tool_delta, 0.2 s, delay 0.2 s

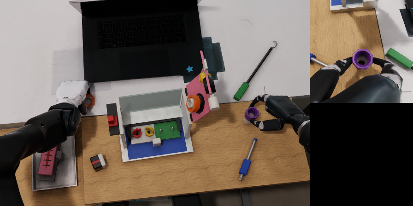R 272 1061 390, -69 72 0, 0 0 100, 33, tips 10 90 163, 11 145 178, -5 100 117, -19 108 113, -38 117 111. L -199 1103 448, 20 98 -1, 7 0 100, 40, tips 10 98 159, 11 161 162, 26 112 111, 34 109 111, 57 108 108. Camera 1117, 0 93 37, 100 0 0

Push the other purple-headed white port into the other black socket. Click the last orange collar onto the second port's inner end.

R498499501501500501467 L501499502500501500460
